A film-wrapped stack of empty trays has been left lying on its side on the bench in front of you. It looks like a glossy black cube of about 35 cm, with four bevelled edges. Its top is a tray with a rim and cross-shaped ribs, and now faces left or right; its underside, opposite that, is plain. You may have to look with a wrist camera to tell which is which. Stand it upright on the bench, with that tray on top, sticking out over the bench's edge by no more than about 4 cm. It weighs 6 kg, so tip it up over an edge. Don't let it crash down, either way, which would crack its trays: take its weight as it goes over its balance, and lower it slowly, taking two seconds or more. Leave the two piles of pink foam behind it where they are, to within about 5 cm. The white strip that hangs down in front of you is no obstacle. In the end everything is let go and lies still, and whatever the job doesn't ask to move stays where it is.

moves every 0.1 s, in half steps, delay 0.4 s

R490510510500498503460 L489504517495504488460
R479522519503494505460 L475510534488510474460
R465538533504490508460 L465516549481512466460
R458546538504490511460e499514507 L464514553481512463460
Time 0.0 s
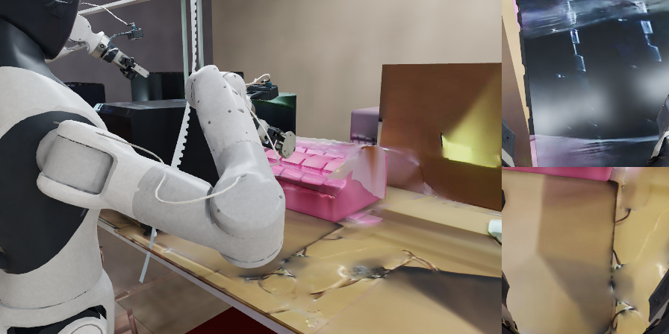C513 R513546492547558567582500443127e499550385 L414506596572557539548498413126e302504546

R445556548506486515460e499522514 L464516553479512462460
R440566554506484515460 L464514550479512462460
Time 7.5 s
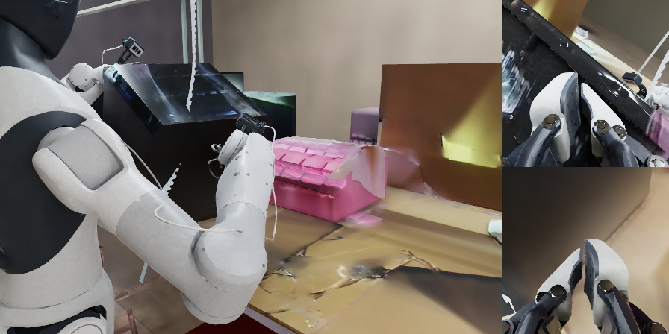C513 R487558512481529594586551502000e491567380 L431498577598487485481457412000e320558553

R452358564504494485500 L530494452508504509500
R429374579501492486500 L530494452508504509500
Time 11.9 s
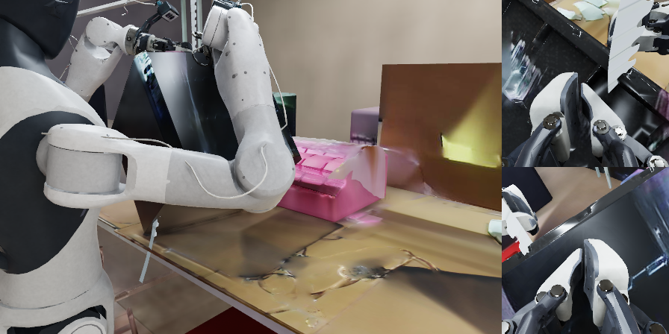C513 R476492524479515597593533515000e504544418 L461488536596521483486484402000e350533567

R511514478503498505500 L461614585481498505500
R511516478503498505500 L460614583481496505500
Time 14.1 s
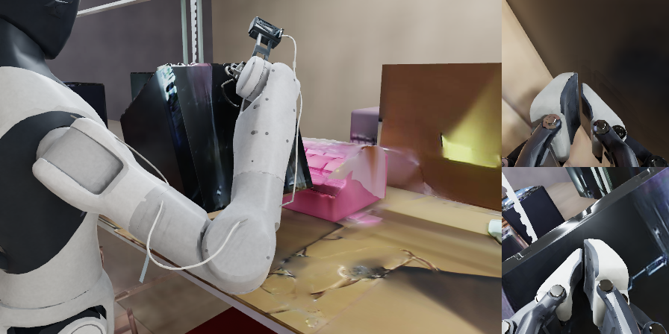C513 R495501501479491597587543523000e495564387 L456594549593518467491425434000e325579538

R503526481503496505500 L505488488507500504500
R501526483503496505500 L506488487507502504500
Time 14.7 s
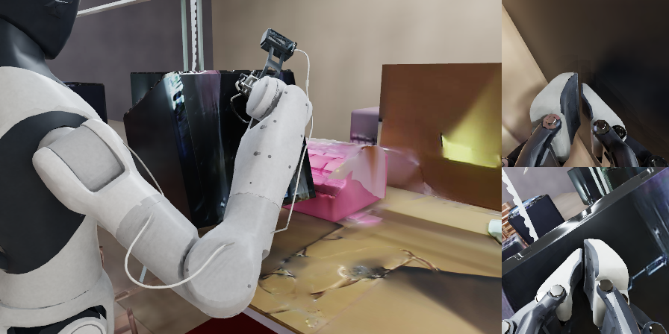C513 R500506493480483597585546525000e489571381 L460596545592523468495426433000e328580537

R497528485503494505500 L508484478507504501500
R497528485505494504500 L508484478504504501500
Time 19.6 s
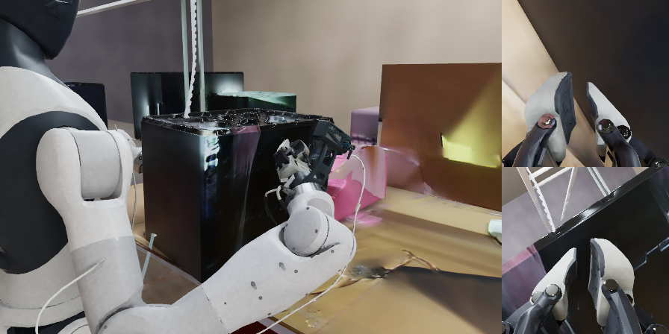C513 R518535455485453587573554541019e459594377 L453588543584550478508449414019e323571545

R502504444497502500540 L453460526502498501540
R503504453499502502540 L460464524503498500540
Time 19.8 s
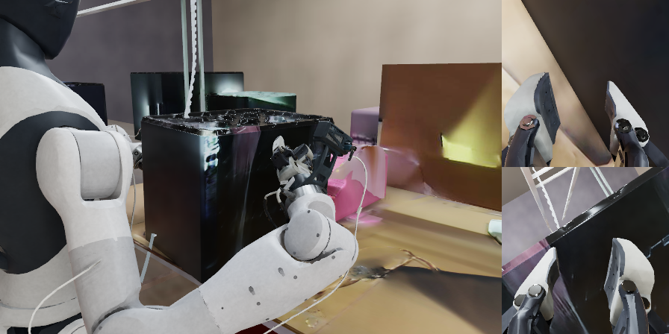C513 R517535452484453587573554542042e458594376 L450585544584549477507448415041e321569546

R501502464500502500525e490480468 L469474516502500501527
R502502473500502500510e491476464 L477482512502500501512
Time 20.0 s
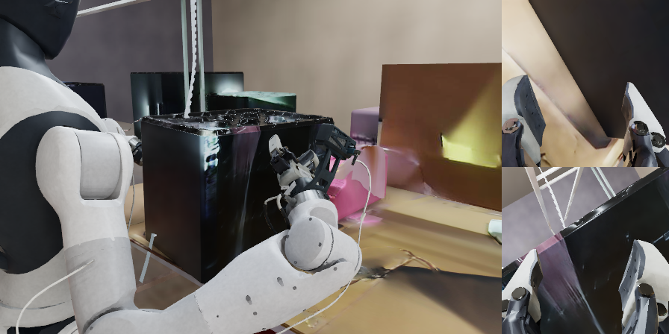C513 R517534444484452586573553543079e456593372 L443579548584549477507448415078e315564546

R502504488 L489490507
R504504495 L496498502
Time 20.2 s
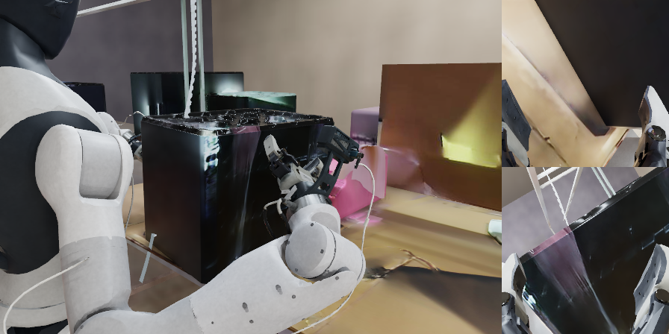C513 R517535438485453587573554542108e454591369 L439575550584549478508448415106e311560546

hold
hold
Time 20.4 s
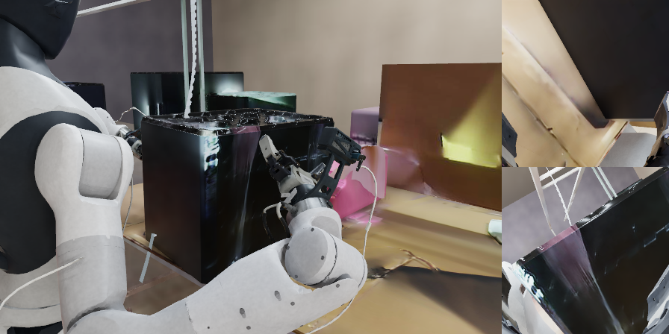C513 R516534435485452587573553542125e453589366 L436572551584550478508449414124e308557546

hold
hold
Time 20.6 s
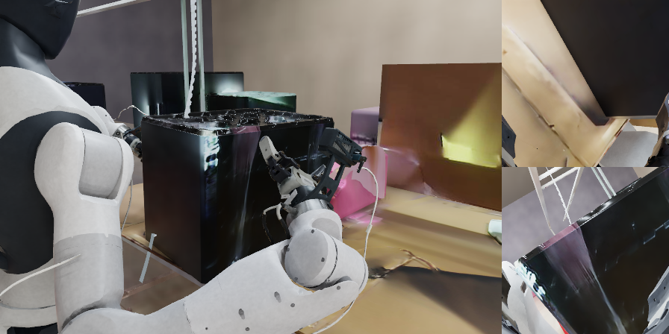C513 R516535434485453587573554542125e453588364 L435572552584550478508449414125e308556546

hold
hold
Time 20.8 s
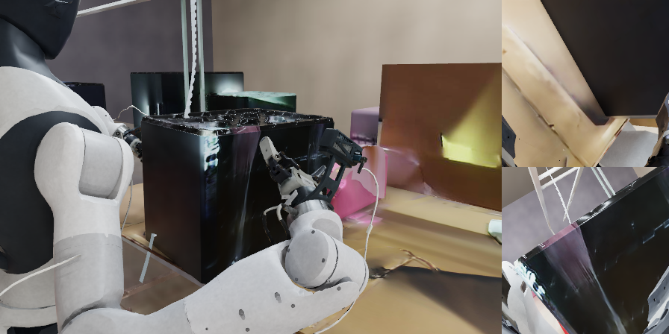C513 R517535434485453587573554542125e453588364 L435572552584550478508449414125e307556546

hold
hold
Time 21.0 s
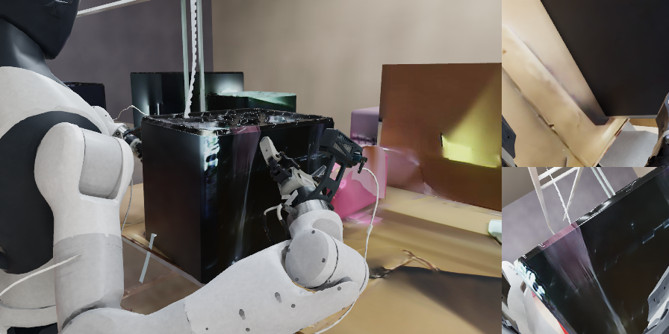C513 R517535434485453587573554542125e453588364 L435572552584550478508449414125e307556546

hold
hold
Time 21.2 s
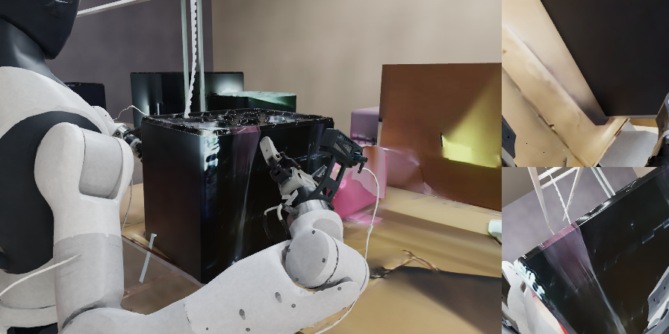C513 R517535434485453587573554541125e453588364 L435572552584550478508449414125e307556546

hold
hold
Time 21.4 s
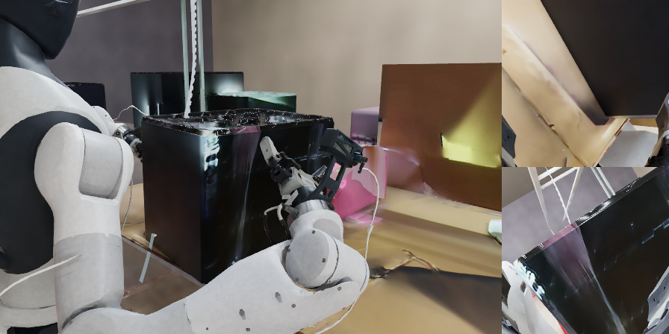C513 R517535434485453587573554541125e453588364 L435572552584550478508449414125e307556546

hold
hold
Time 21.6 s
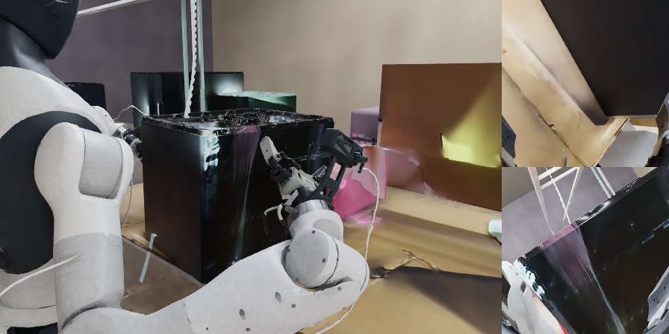C513 R517535434485453587573554541125e453588364 L435572552584550478508449414125e307556546

hold
hold
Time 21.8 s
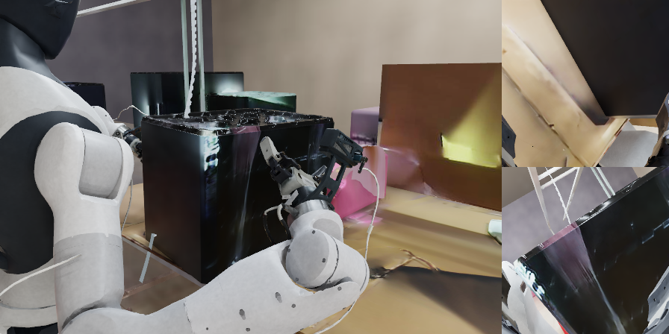C513 R517535434485453587573554541125e453588364 L435572552584550478508449414125e307556546

done
